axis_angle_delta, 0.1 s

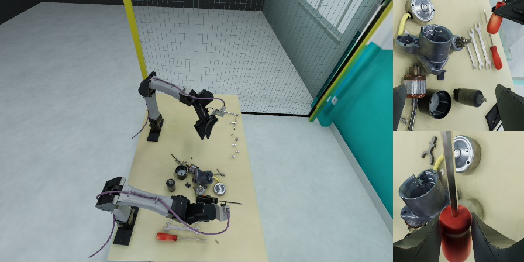R 405 -211 158, 57 58 -58, 16 -77 -62, 27. L 365 89 256, 48 -75 -46, -32 -63 71, 87. Camera 371 -534 1057, -6 63 -77, 100 10 1

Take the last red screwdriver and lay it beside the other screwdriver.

right position: -1.6 -7.4 -1.8; rotation: -0.94 0.18 -0.29 16.2; gripper: 0.0
left position: 0.4 4.7 -0.1; rotation: 0.83 -0.07 0.55 16.4; gripper: 8.7
